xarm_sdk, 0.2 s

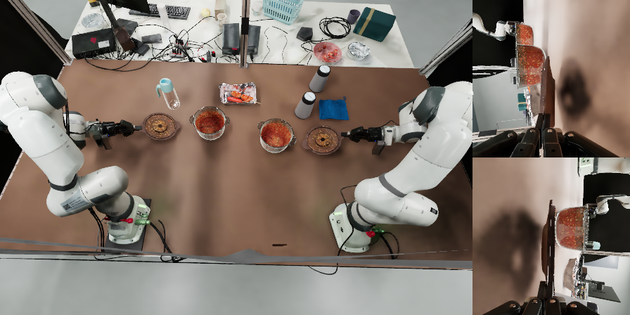R 424 -541 79, 11 95 -28, 1 28 96, 3. L 420 551 78, 24 -93 -27, -6 26 -96, 3. Camera -202 18 1110, 42 1 -91, 4 -100 1
right.set_servo_cartesian([424.3, -540.8, 79.0, 106.1, 1.0, 173.6])
right.set_gripper_position(30)
left.set_servo_cartesian([419.9, 551.0, 78.3, -105.7, 0.4, -165.6])
left.set_gripper_position(31)

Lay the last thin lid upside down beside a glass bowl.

right.set_servo_cartesian([427.7, -547.4, 56.3, 104.9, 0.0, 173.5])
right.set_gripper_position(4)
left.set_servo_cartesian([427.1, 554.8, 57.0, -104.9, 0.1, -165.6])
left.set_gripper_position(0)
